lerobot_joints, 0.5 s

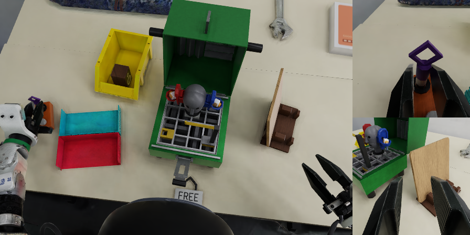R joints 35 -57 -37 -20 64 2 45, 232 -247 174, 81 56 -16, 57 -82 -1, 26. L joints -17 50 3 34 -47 -4 -16, 352 381 57, 96 9 -25, 9 -100 0, 14. Camera 81 -3 683, 40 4 -92, 11 -99 0
{"right_j1.pos": 34.6, "right_j2.pos": -56.8, "right_j3.pos": -37.0, "right_j4.pos": -20.4, "right_j5.pos": 63.9, "right_j6.pos": 2.2, "right_j7.pos": 44.5, "right_grip.pos": 32, "left_j1.pos": -16.6, "left_j2.pos": 50.4, "left_j3.pos": 3.0, "left_j4.pos": 34.5, "left_j5.pos": -47.4, "left_j6.pos": -3.7, "left_j7.pos": -15.8, "left_grip.pos": 17}

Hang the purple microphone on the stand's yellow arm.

{"right_j1.pos": 34.6, "right_j2.pos": -56.8, "right_j3.pos": -37.0, "right_j4.pos": -20.4, "right_j5.pos": 63.9, "right_j6.pos": 2.2, "right_j7.pos": 44.5, "right_grip.pos": 33, "left_j1.pos": -14.3, "left_j2.pos": 59.4, "left_j3.pos": 1.9, "left_j4.pos": 21.0, "left_j5.pos": -51.5, "left_j6.pos": 2.4, "left_j7.pos": -31.3, "left_grip.pos": 0}
